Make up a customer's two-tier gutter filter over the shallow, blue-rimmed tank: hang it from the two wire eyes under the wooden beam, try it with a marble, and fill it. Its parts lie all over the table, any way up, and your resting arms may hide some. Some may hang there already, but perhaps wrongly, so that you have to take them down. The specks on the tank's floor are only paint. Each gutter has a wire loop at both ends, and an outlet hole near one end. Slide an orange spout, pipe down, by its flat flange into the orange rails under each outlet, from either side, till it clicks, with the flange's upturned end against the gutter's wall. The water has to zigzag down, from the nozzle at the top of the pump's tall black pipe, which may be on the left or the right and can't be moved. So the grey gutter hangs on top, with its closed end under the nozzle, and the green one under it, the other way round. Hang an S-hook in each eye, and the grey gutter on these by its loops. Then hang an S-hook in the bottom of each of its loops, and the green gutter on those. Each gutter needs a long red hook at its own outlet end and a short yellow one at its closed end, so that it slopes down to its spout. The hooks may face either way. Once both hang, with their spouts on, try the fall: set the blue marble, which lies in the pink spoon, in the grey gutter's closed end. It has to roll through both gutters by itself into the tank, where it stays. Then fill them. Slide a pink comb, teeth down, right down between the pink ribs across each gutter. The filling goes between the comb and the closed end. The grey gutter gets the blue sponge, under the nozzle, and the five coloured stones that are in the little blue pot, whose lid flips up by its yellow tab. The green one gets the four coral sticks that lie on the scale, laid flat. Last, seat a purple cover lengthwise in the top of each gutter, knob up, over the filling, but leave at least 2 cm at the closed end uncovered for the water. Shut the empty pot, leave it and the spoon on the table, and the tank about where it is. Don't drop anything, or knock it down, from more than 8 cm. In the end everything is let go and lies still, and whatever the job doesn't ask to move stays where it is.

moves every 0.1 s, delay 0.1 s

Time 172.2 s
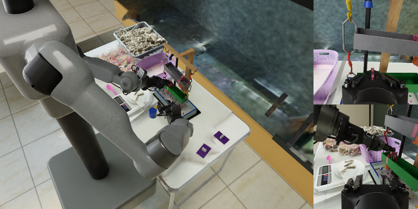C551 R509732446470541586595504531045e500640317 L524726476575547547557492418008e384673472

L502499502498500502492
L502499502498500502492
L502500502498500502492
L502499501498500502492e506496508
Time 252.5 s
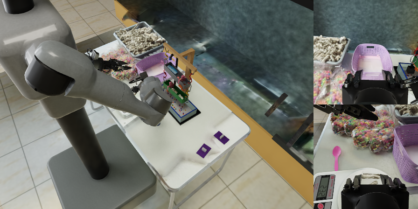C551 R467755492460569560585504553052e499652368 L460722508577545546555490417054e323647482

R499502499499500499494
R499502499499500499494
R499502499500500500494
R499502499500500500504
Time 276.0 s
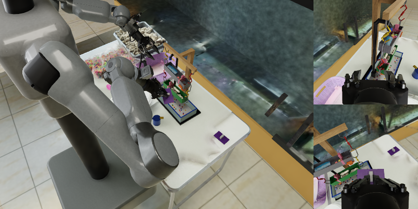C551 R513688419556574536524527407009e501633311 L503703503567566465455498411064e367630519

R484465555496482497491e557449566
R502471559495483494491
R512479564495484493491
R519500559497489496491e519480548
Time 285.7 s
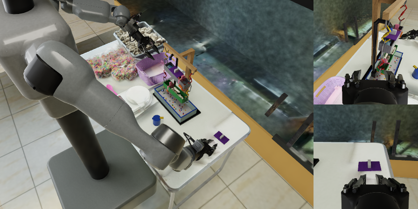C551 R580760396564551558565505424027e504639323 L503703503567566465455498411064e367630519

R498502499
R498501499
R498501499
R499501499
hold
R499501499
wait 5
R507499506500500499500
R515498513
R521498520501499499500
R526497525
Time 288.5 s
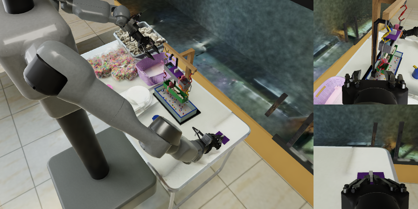C551 R592763407565549558565504424010e503647335 L503703503567566465455498411064e368630519

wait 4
R499490500 L499508497500503500500
R499480500 L498517494500505500500
R493466500 L497531489500508500500
R488457498 L496540485500510500500
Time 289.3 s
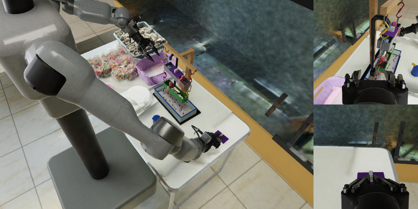C551 R590759407564551558566504425010e504643331 L502707501565565462450499413064e369632519

R469462497 L494546484500510501500
R457469495502500499491 L494544486500510501500
R447474495502500499491 L495536489500509501500
R446476495502501499491 L496531492500507501500
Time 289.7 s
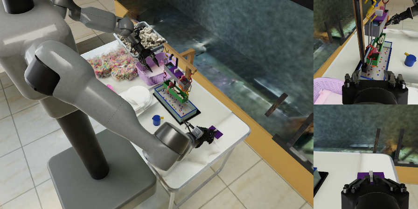C551 R577746406565549558565503424010e506632319 L500723495559565452438499422064e376637516

R446477499502501498491e490493475 L497522494501504501500e510513492
R445478503501501498491e489498480 L498517495501503501500e507511492
R446478510501502499491 L500508496
R447478518502502499491 L501502499
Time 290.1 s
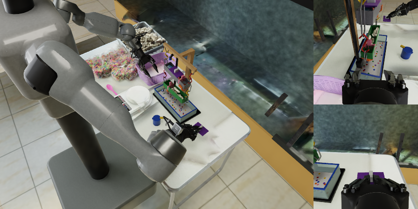C551 R556737405568547557564501423010e504629311 L499731493555566449433499426064e380641514

R449478527503502498491
R449481533502501498491
R451482540502501498491
R454482543503501498491e493531523
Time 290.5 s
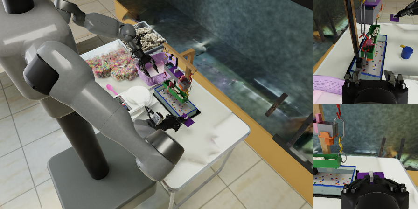C551 R538729414572543555561498421010e503634314 L499731493555566449433499426064e380641513

R460485550503501498491e491535530
R467487554502502498491
R482491561503502498491
R494495565503501498491
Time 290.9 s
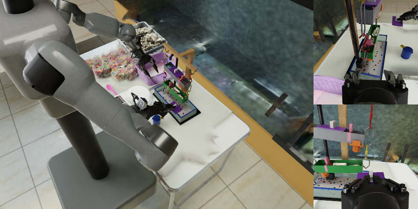C551 R525724432575539553559496420010e500645326 L499731493555566449433499426064e380641513

R508498561502502498491
R514499559503502498491e490521542
R515499549503501498491e489517534
R513502539
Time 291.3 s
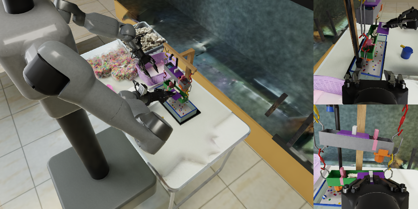C551 R527724454577536553558495419010e498654343 L499731493555566449433499426064e381641513

R509503527501501500491
R508499522
R505498513
R503498506
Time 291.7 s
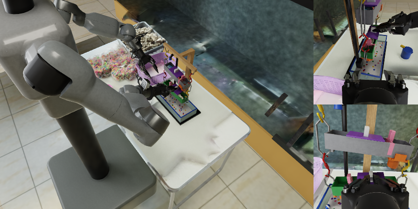C551 R530725463577535553558495418010e496657351 L499731493555566449433499426064e381641513

R503498501
R502498501
R502498501
R502498501
R502498501
R502498501
R502498501
R501498501
hold
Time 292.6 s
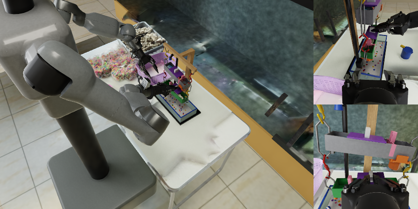C551 R530725464578535553557496418010e496657351 L499731493555566449433499426064e381641513

hold
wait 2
R501502501
R501503502499500501491
R501505501
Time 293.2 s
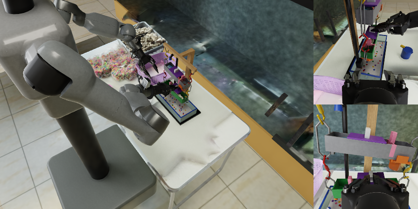C551 R530725464577535552557496418010e496657352 L499731493555566449433499426064e381641513

R501504502
R499505500
R497505499
R496504498499500501491
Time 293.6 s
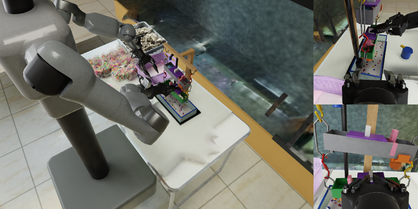C551 R531726465577536552557496418010e496657352 L499731493555566449433499426064e381641513

R495504497
R496503498499500502491e496504495
R498503498498500502491e496504495
R499503498498500503491
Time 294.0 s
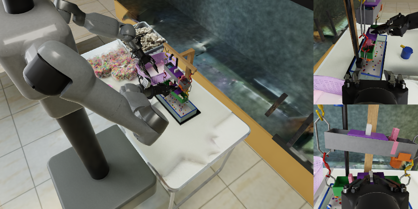C551 R530726465577538552557496418010e495657352 L499731493555566449433499426064e381641513

R499503498498500503491
R500502499498500502491
R500501500498500502491
R501501501498501503491
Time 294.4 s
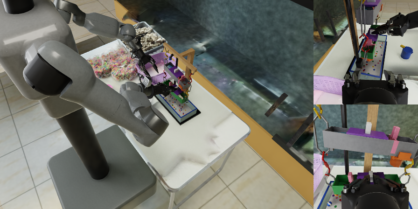C551 R530727464575542551557496418010e495657351 L499731493555566449433499426064e381641513

R501500501499500503491
R501500501499500502491
R501501500498500502491
R501501500498500502491
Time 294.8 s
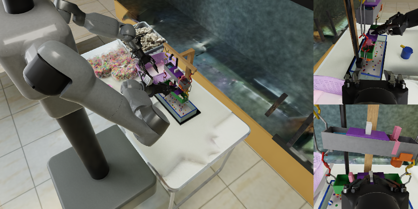C551 R530728464574546549557497418010e496657351 L499731493555566449433499426064e381641513

R501499500498500502491
R501500500
R502500501499500501491
hold
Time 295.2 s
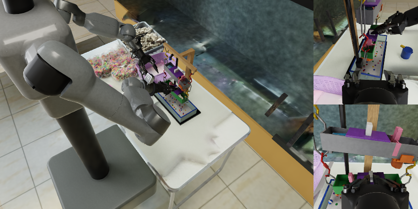C551 R530728465573549548557496418010e497656351 L499731493555566449433499426064e381641513

hold
hold
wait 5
R500501500500500500514
R500500500500500500510
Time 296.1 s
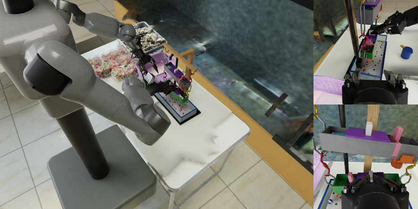C551 R530728465573549548557496418010e497656351 L499731493555566449433499426064e381641513

R500500500500500500508
hold
hold
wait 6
R496493497 L500493500500500500525
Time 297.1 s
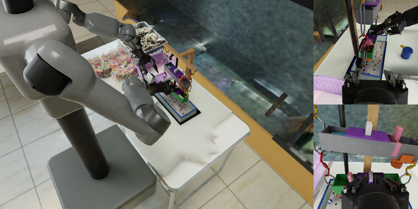C551 R531728465573549548557496418019e497656351 L499731493555566449433499426064e380641513

R491487495 L500486500500500500525
R486484492 L500480501500500500518
R484484489 L501477503500500499505
R479487486 L501480502
